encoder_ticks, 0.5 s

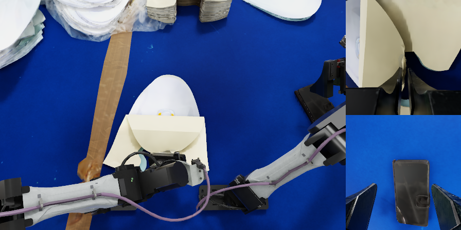R joints -51 127 110 -72 -36 -66, 325 -470 97, 47 35 -81, 33 -92 -21, 86. L joints -77 57 16 -11 -22 20, 122 0 34, 50 -47 -73, -86 -15 -49, 9. Camera 1 4 865, 28 -2 -96, 0 -100 2
1469,3489,3305,1231,1639,1295,86,1173,2692,2229,1920,1797,2275,9

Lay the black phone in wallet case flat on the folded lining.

1438,3518,3316,1204,1633,1236,87,1173,2692,2229,1920,1797,2275,0
